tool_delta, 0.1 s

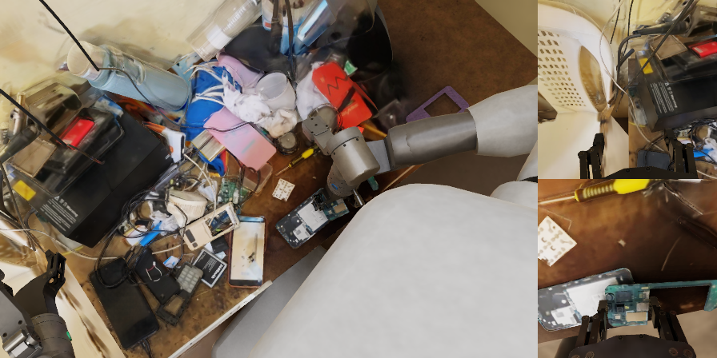R 133 909 246, 1 100 0, 90 0 43, 48. L -372 705 73, -53 60 60, 75 1 66, 72. Camera 940, 0 95 31, 100 0 0

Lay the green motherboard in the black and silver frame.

R499485500500500496493
